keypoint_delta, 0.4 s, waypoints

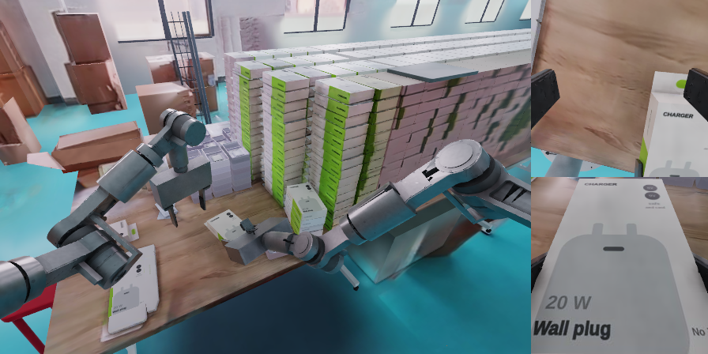R -90 596 545, -54 57 62, 75 1 66, 86. L -242 547 592, -5 100 5, 69 0 73, 94. Base. Camera 680, 0 57 82, 100 0 0

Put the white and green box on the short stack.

R611418501529497553550497506 L500501499500501499500500499 B500500500
